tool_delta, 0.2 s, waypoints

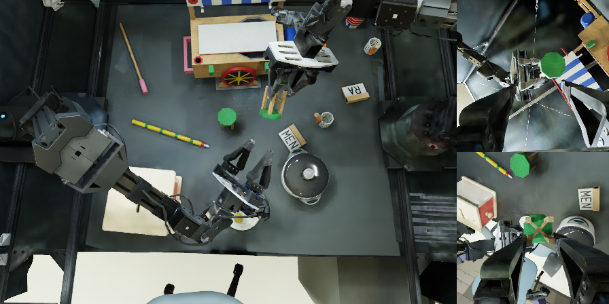R 104 601 265, -36 87 -34, 89 43 17, 33. L 62 638 154, 58 -18 79, -50 69 52, 58. Camera 818, -1 97 22, 100 1 0

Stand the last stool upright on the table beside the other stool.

R477495501507490501490 L499501498501500499501
